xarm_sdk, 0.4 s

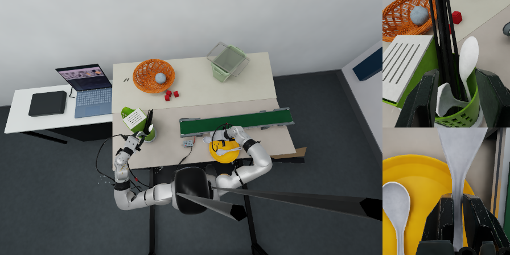R 250 -170 89, 7 37 -92, 100 2 8, 9. L 296 246 198, 81 -45 -38, -56 -78 -28, 33. Camera 53 -4 987, 30 -2 -95, -12 -99 -1
right.set_servo_cartesian([249.6, -170.4, 88.6, 174.9, -21.8, 93.3])
right.set_gripper_position(92)
left.set_servo_cartesian([295.8, 245.9, 198.2, -143.3, -61.9, -69.1])
left.set_gripper_position(344)

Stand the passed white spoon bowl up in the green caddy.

right.set_servo_cartesian([265.6, -115.5, 119.6, 170.8, -32.0, 94.1])
right.set_gripper_position(0)
left.set_servo_cartesian([287.8, 237.8, 218.1, -140.4, -67.0, -69.8])
left.set_gripper_position(356)
